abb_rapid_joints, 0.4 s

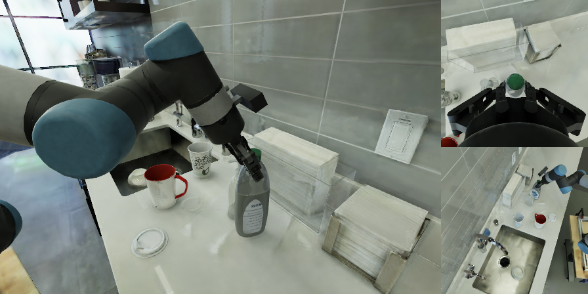R joints -231 -85 104 -138 -83 -13, 518 -368 209, 40 -29 -87, -58 -81 0, 39. Camera 163 -550 461, 72 53 -45, 59 -81 -2
MoveAbsJ [-230.5,-85.1,104.0,-137.9,-82.6,-13.1], vmax, fine, tool0;
g_MoveTo 39.4;

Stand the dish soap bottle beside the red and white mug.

MoveAbsJ [-229.9,-92.7,111.7,-137.6,-83.4,-12.3], vmax, fine, tool0;
g_MoveTo 0.1;
